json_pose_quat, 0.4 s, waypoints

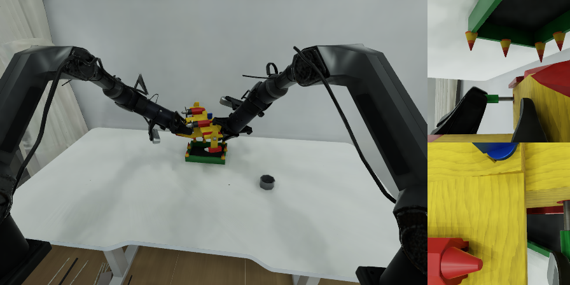R 506 -14 114, 31 51 -81, 35 -85 -40, 10. L 524 114 130, 32 -74 -59, 92 40 0, 44. Camera -175 -57 511, 85 9 -52, 11 -99 0
{"right": {"position": [0.506, -0.014, 0.114], "rotation": [0.240, -0.940, -0.137, -0.199], "gripper": 0.010}, "left": {"position": [0.524, 0.114, 0.130], "rotation": [0.378, 0.488, 0.746, -0.250], "gripper": 0.044}}

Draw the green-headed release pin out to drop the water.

{"right": {"position": [0.496, -0.019, 0.115], "rotation": [0.240, -0.940, -0.137, -0.200], "gripper": 0.008}, "left": {"position": [0.525, 0.114, 0.130], "gripper": 0.000}}
